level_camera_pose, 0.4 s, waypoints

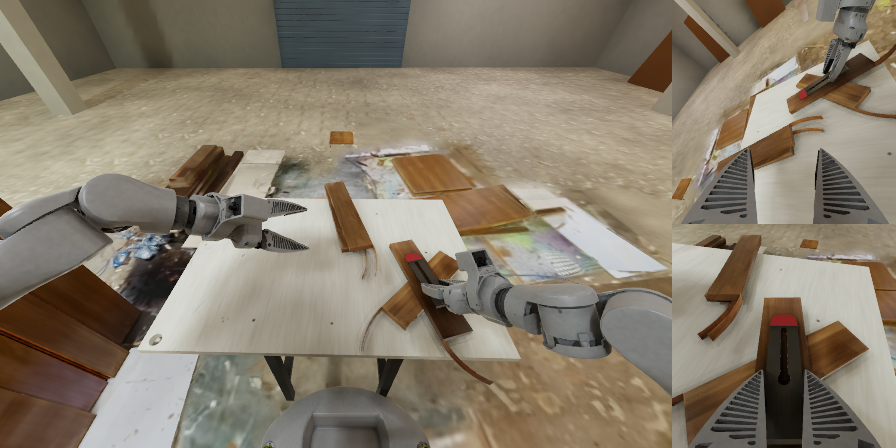R 261 568 386, -16 74 65, 97 0 24, 47. L -84 397 429, 68 57 46, 7 58 -81, 84. Base. Camera 629, 0 67 75, 100 1 0
R565642347484574565597500524047 L479599357568557546507558419084 B500500500

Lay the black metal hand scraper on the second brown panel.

R565643346484574565597500524002 L479599357568557546507558418085
